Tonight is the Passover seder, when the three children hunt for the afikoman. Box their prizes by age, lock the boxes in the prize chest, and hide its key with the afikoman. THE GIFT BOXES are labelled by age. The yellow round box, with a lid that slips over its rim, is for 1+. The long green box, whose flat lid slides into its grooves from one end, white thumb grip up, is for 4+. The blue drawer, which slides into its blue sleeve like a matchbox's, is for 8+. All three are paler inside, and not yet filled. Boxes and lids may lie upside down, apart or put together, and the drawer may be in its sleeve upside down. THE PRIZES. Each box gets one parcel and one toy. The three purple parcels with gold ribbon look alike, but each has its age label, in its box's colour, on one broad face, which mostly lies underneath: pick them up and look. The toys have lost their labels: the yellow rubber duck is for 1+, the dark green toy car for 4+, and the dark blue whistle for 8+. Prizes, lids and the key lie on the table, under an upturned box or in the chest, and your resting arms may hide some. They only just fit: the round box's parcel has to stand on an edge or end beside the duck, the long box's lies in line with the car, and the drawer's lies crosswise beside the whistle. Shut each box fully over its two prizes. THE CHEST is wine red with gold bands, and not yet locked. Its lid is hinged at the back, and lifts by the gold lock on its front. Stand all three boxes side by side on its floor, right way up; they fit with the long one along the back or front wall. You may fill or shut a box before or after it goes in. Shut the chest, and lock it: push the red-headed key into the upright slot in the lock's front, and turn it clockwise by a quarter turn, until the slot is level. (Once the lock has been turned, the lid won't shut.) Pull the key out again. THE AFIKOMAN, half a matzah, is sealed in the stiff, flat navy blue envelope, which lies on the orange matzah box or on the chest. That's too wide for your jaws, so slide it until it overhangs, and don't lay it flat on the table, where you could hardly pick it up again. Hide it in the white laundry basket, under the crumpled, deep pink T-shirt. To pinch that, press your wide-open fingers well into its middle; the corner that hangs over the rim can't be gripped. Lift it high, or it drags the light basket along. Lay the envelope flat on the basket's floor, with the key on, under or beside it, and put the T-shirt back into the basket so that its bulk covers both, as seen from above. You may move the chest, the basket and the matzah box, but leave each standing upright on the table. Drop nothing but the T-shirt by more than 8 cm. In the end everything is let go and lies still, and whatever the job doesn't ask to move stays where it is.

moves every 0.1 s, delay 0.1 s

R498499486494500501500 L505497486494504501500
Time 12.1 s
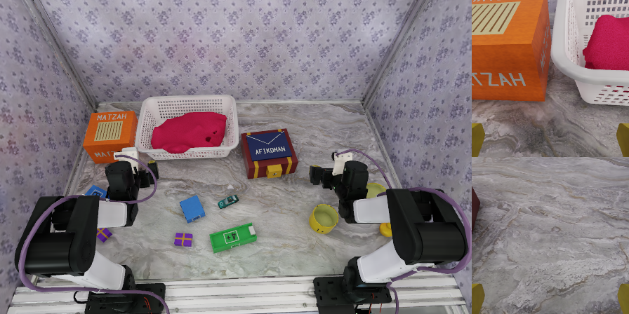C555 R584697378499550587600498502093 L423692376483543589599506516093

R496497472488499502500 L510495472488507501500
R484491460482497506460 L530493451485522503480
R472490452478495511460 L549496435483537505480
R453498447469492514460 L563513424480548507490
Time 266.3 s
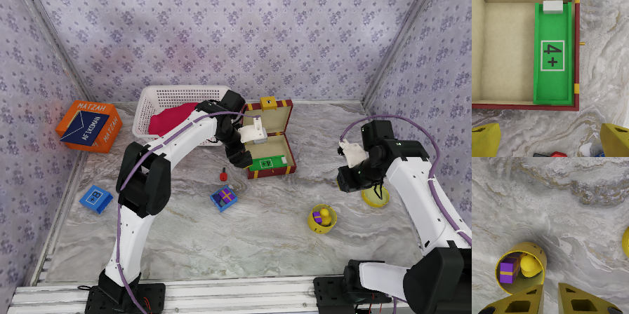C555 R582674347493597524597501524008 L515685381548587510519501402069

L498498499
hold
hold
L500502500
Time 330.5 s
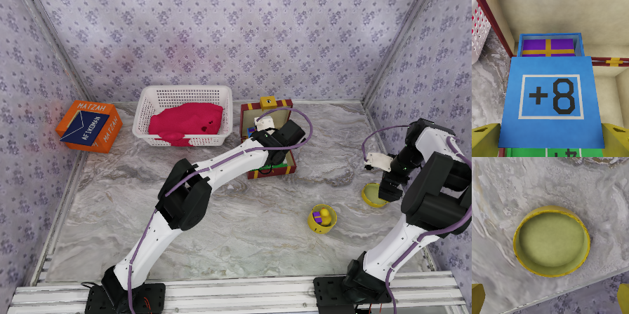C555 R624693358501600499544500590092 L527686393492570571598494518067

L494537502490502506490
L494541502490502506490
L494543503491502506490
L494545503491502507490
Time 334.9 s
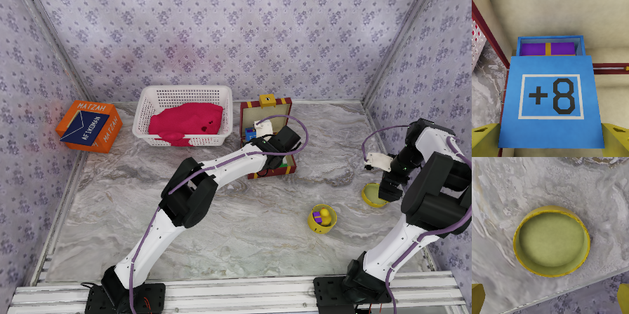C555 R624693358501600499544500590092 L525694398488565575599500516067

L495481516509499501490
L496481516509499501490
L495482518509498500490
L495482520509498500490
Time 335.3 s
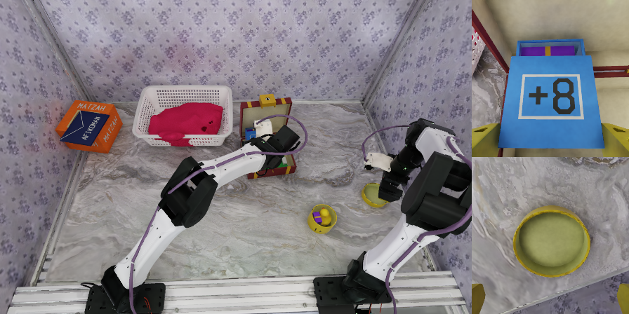C555 R624693358501600499544500590092 L525694399488564576599501515067

L495482520509498499490
L495481520509498499490
L495482520509498499490
L495482520509498499490
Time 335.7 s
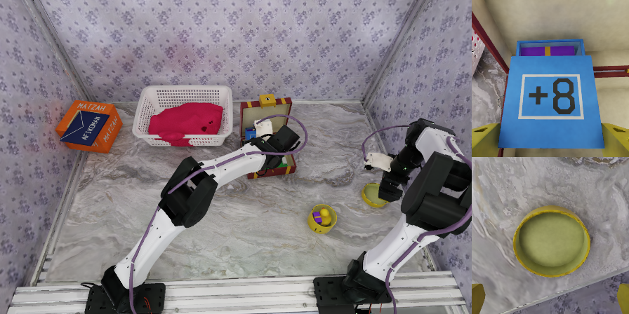C555 R624693358501600499544500590092 L525694399488564576599501514067

L495482520509497499490
L495482520509497499490
L495482519509497499490
L496482518508497498490
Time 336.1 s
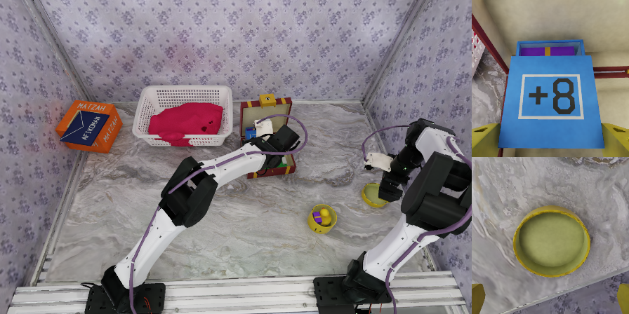C555 R624693358501600499544500590092 L525694400488564576599502514067

L496482517508497498490
L496482517508497498490
L496482515508497498490
L496482515508497498490
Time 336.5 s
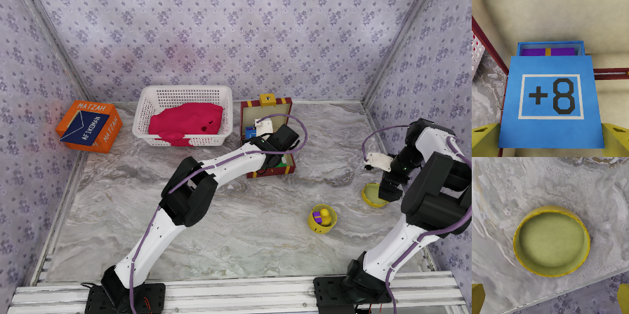C555 R624693358501600499544500590092 L525694400488564576599502513067

L496482515508497497490
L496482515508497497490
L496482515508497497490
L496482515508497497490
L496482515508497497490
L496482515508497497490
L496482515508497497490
L496482515508497497490
L500500500500500500490
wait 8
L498494499
L497489498500500501490
L497483498
L498477498501500500490
L498478498
L498478498
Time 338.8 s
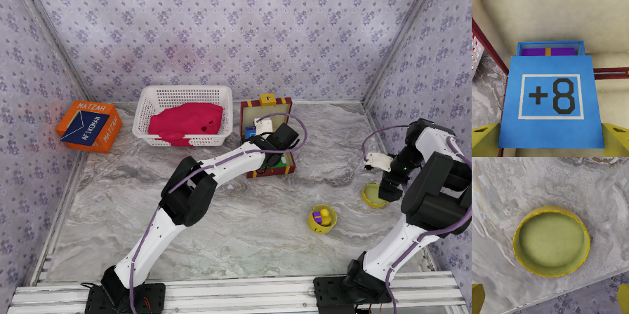C555 R624693358501600499544500590092 L525694400489565575599502513067

L499479498
L499479498
L498478498
L499479498
L499479498
L499480498
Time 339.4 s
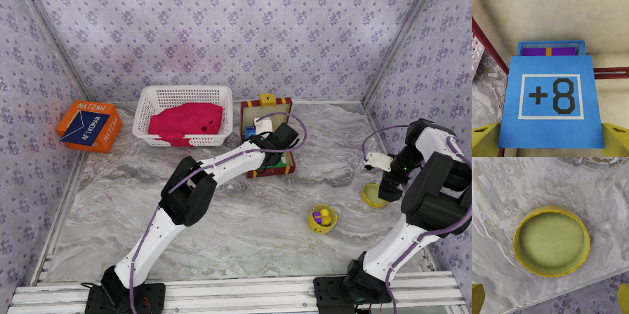C555 R624693358501600499544500590092 L525694400489565575599503513067

L500480499503499499490
L500481499503499499490
L500481500503499499490
L502482501504499498490
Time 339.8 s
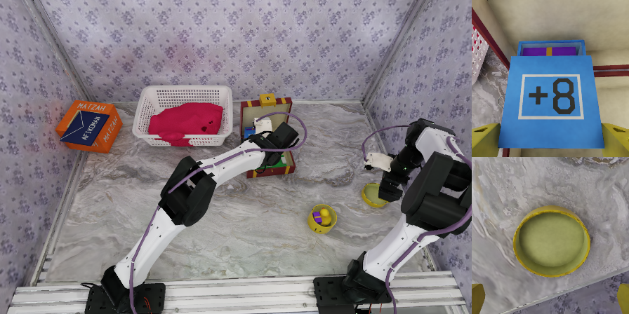C555 R624693358501600499544500590092 L524694400487566574599505513067

L503483502505499497490
L505485503505499497490
L505486504505499496490
L504488505505499496490
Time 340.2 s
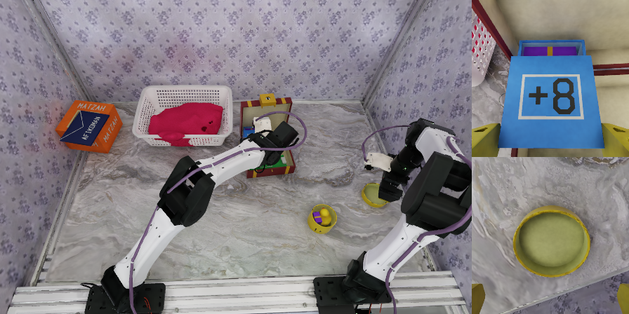C555 R624693358501600499544500590092 L523692399486567573599506513067

L504489505504499496490
L504491505504500497490
L505495504503500497490
L504498503502500497490
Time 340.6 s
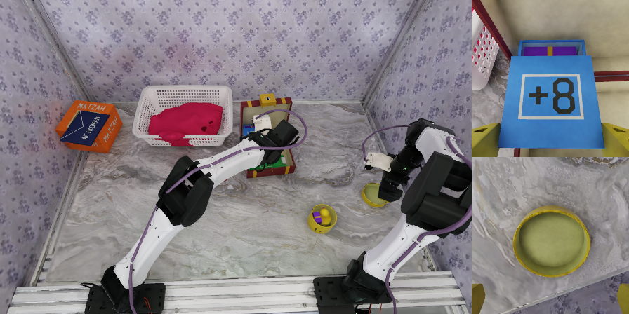C555 R624693358501600499544500590092 L523690400486565575599505514067

L503500502
hold
hold
L500502499
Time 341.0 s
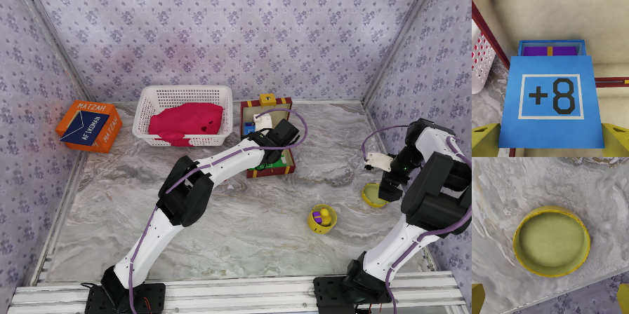C555 R624693358501600499544500590092 L524689400488564576599503514067

L500502499
L500502499
L500502499
L500502499
L500502499
L500502499
L499502502
L499503504
L499502506
L500502508
L500502510
L500503512
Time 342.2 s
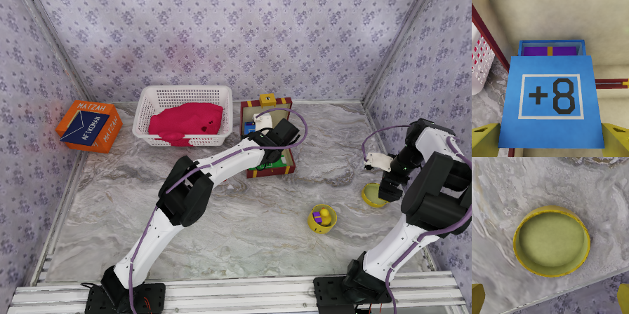C555 R624693358501600499544500590092 L524688401488563577599501514067

L498508513498501502490
L497513513497501503490
L497520509496501505490
L497528505494502506490
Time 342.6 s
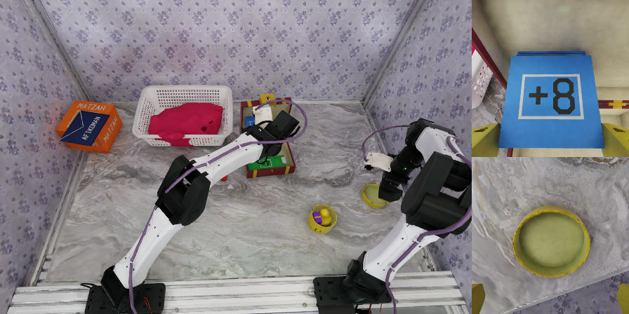C555 R624693358501600499544500590092 L524681405490560579599496515067

L497535501493502508490
L496538501493502508490
L497537501493502508490
L497537501493502508490
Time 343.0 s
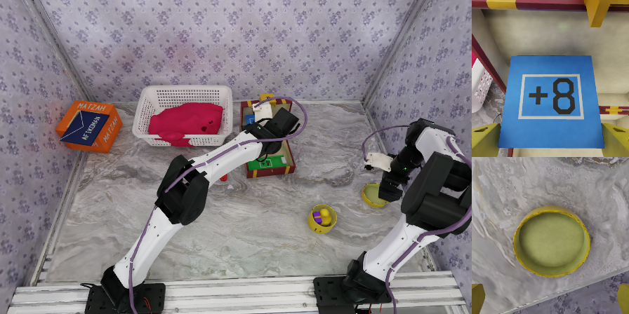C555 R624693358501600499544500590092 L524680405490560580599496515067

L497534500493502507490
L497526499494501505490
L499513499497501502490
hold
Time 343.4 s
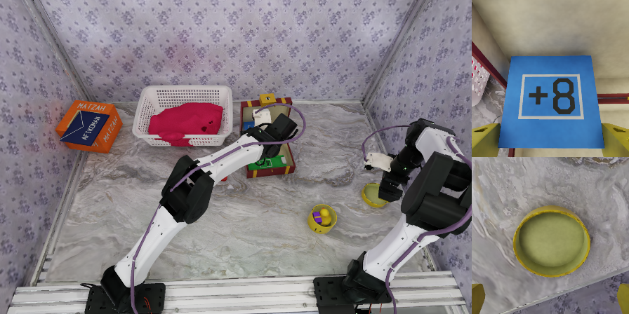C555 R624693358501600499544500590092 L523689405487564576599503514067

L502495500
L502495500
L502495501
L502495501
L502495501
L502495501
L502496501
L502495501
L501495501
L501496501
L501496502
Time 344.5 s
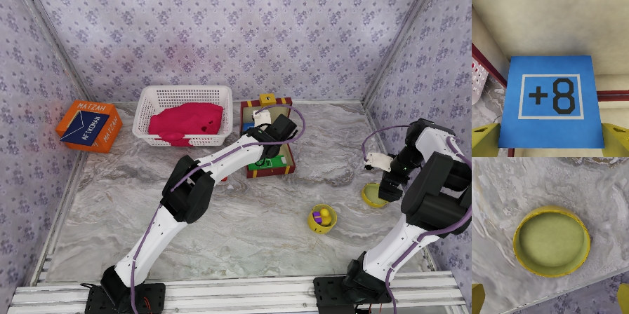C555 R624693358501600499544500590092 L523690405487564576599504514067

L500497503
L500497503
L500497503
L500497503
L500498503
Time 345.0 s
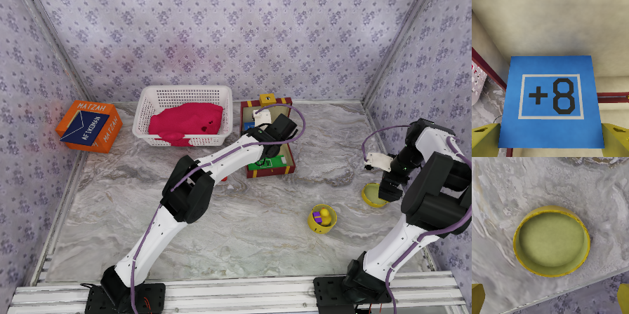C555 R624693358501600499544500590092 L523690406488564576599503513067

L499499503
L500500497
L500501492500499500490
L500503486
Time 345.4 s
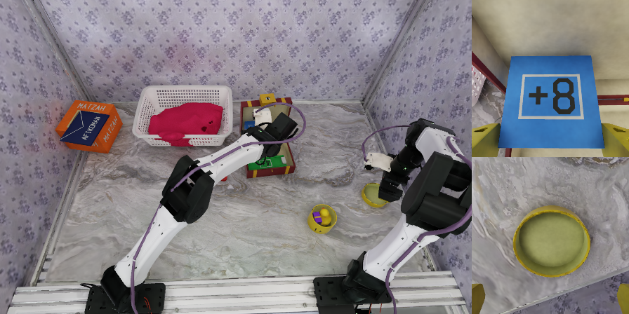C555 R624693358501600499544500590092 L524689406488564576599502513067

L501504481
L500500478
L505489477502499498490
L505490475
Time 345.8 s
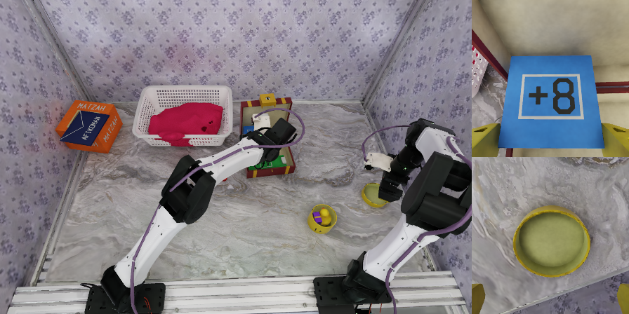C555 R624693358501600499544500590092 L523693403487565575599504513067

L505491475
L502491481
L500488488503498499490
L499485493503497498490
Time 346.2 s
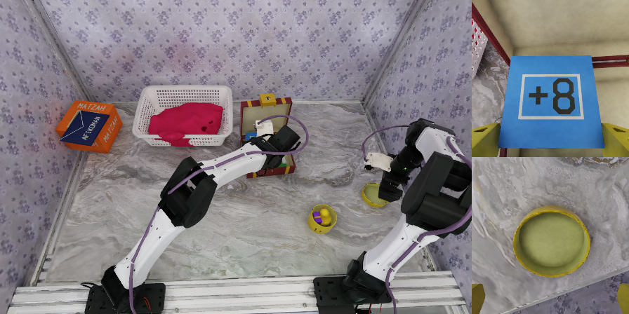C555 R624693358501600499544500590092 L525694397488566574599505511067

L498484495504497498490
L498484495504497498490
L497484495503497498490
L498485496503498499490
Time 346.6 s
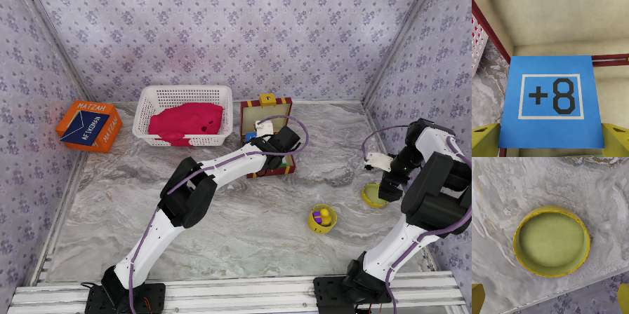C555 R624693358501600499544500590092 L525694397488566574599504512067

L499490497503498500490
L499498497
L498505498
L498507499
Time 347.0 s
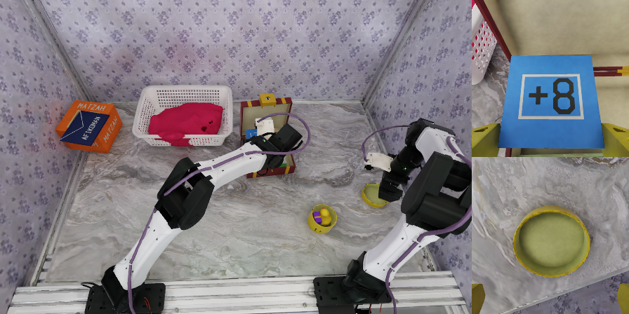C555 R624693358501600499544500590092 L525689396488563577599502514067

L498506500
L499505500
L499505500
L499505500
L499505500
L499504500
L499504500
L499508501499501500490
L500512502
L500516503
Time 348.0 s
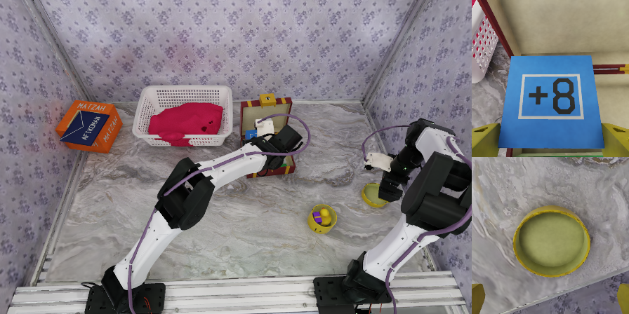C555 R624693358501600499544500590092 L524690396487563576599503514067

L501515504
L501517504
L501520503
L502518503
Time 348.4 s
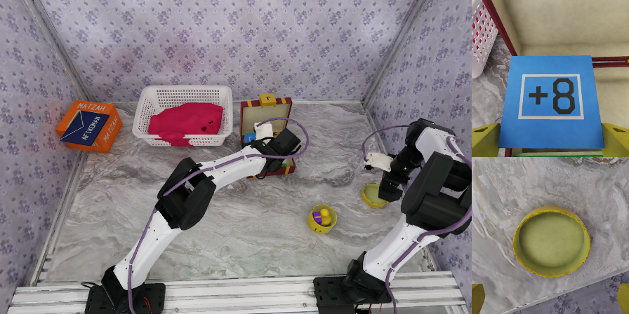C555 R624693358501600499544500590092 L524693395487564576599503514067

L502516504
L502516504
L501517503
L500519503
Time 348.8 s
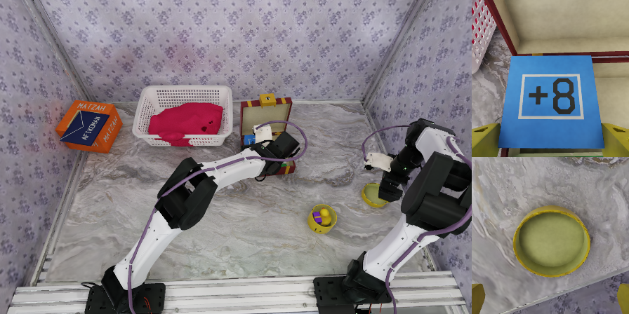C555 R624693358501600499544500590092 L524696395487563576599502514067

L499520502
L500517502
L500513503
L501509504
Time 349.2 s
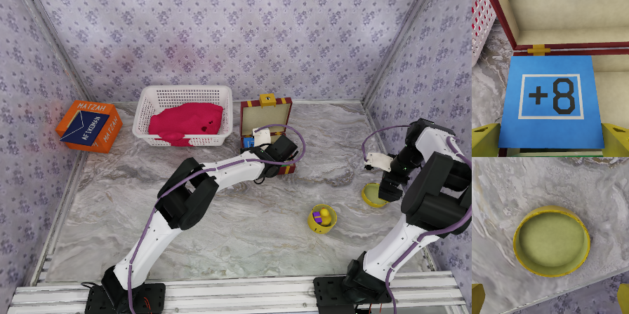C555 R624693358501600499544500590092 L523699395487563576599503514067

L501509504
L501509503
L501509503
L500509503
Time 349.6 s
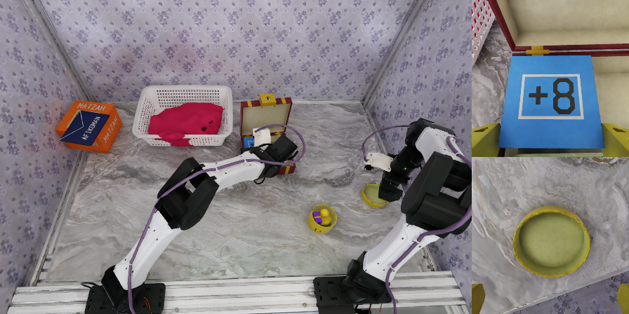C555 R624693358501600499544500590092 L524698395488563577599501514067

L500510502
L499510501498501502490
L500510500497501502490
L500508499
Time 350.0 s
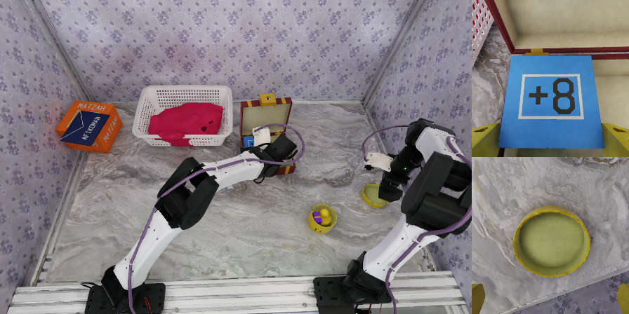C555 R624693358501600499544500590092 L523699396488563577599502514067

L501503499
hold
hold
L501501499499500500514
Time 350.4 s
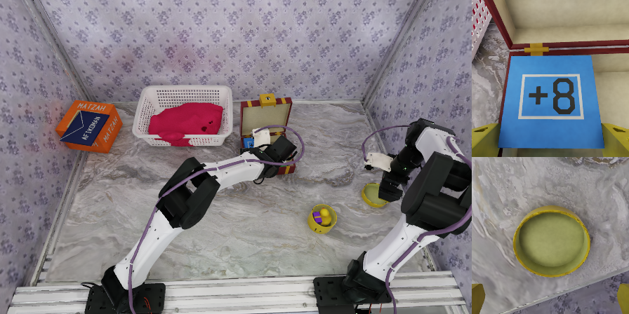C555 R624693358501600499544500590092 L523700396488563577599503514067

L501501499499500500511
L500501499499500500508
hold
L498501499
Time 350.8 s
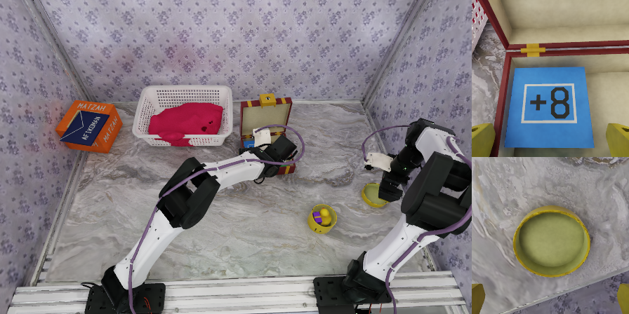C555 R624693358501600499544500590092 L524700396489563576599502513078

L498501499
L499501499
hold
L498495497
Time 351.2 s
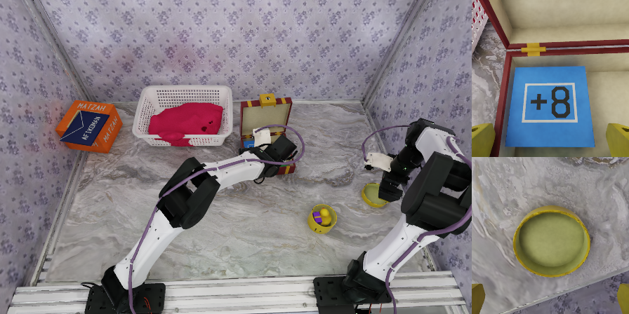C555 R624693358501600499544500590092 L524700396488564576599502513078

L498490495499499501500
L497484489
L498477485
L501465475
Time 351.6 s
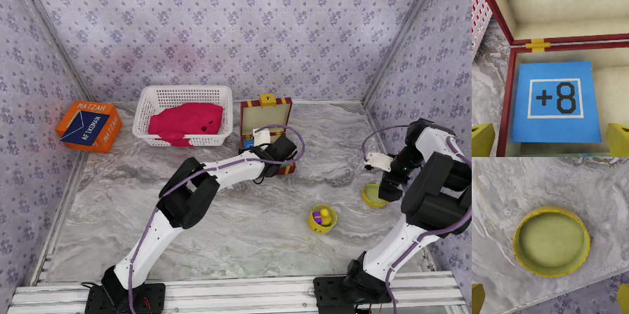C555 R624693358501600499544500590092 L522701395486565574599506513078

L503451468502498498500
L507443466504499497500
L509440469506500495500
L504450481506499496500
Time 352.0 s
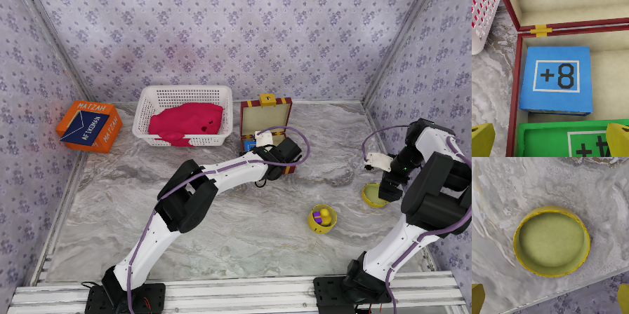C555 R624693358501600499544500590092 L524696388486568572599507512078

L498462490506498497500
L495471495506497498500
L496473497506497498500
L496473497506498498500
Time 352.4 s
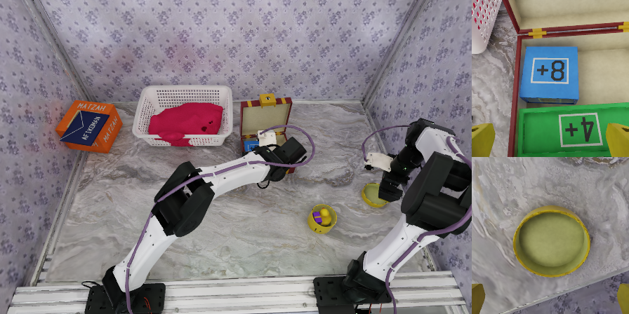C555 R624693358501600499544500590092 L526692385488568572599505512078

L497472497506498498500
L498474497506498498500
L500479498505499498500
L500490498
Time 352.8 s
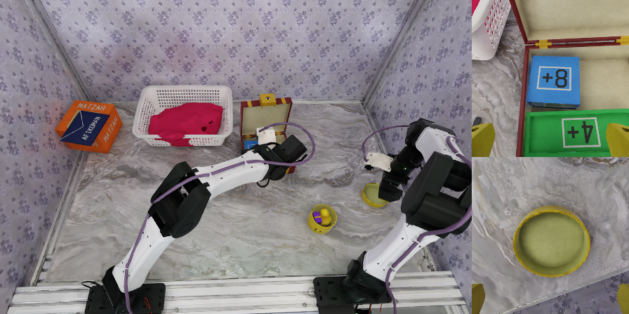C555 R624693358501600499544500590092 L525686385487565575599503514078

hold
L500505500
L501504501
L502503501
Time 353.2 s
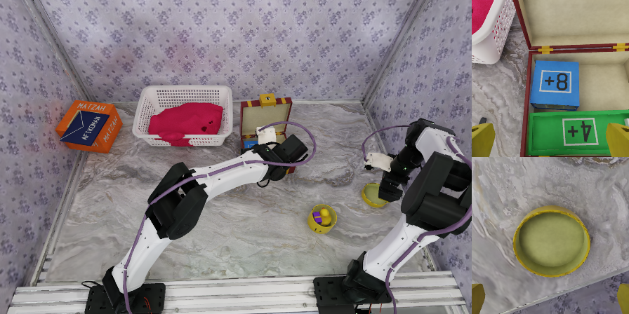C555 R624693358501600499544500590092 L524684384487564576599503514078

L502503501
L502503501
L502503501
L502503501
L502503501
L502503501
R502515504501501499500 L501503501
R504530509503501498500 L501503501
R502541504501501500500 L501503500
R499546500498501501500 L500504500
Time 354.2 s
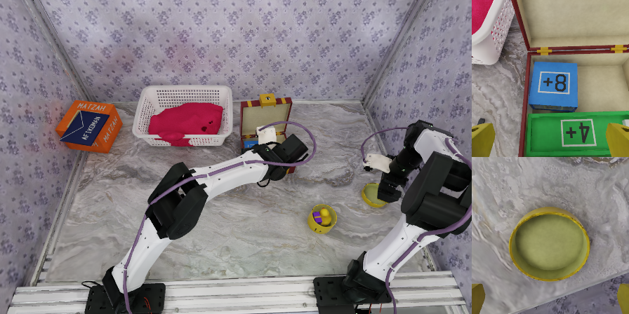C555 R624697358502600500544499590092 L525684384488563576599502514078

R499533500 L500504500
R500520503 L500504500
R502510504 L500504500
R501508503 L500504500
